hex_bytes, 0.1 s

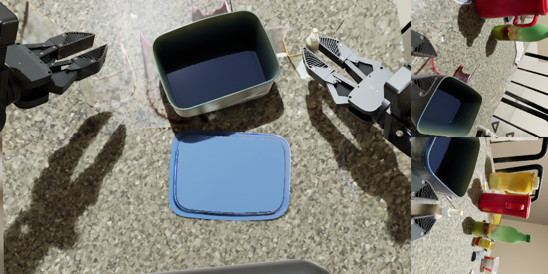R 204 796 348, -62 30 73, 74 -10 67, 21. L -156 749 323, 63 54 56, 73 -14 -67, 27. Camera 894, 2 97 23, 100 -2 0

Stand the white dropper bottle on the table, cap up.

76E8158057C4855853DDA800800800800800800BD6
